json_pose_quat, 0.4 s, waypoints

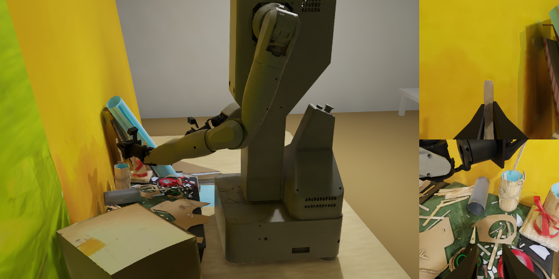R 342 -171 214, 87 31 -38, 34 -94 0, 23. L 632 -151 235, 73 -68 5, -68 -73 0, 8. Base. Camera 419 1847 979, -10 -93 -34, -99 10 0
{"right": {"position": [0.342, -0.171, 0.214], "rotation": [0.096, -0.817, -0.141, -0.550], "gripper": 0.023}, "left": {"position": [0.632, -0.151, 0.235], "rotation": [0.262, 0.643, -0.253, 0.674], "gripper": 0.008}, "base": [0.000, 0.000, 0.000]}

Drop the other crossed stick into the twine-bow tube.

{"right": {"gripper": 0.024}, "left": {"position": [0.640, -0.158, 0.235], "rotation": [0.263, 0.637, -0.248, 0.681], "gripper": 0.002}, "base": [0.000, 0.000, -0.001]}
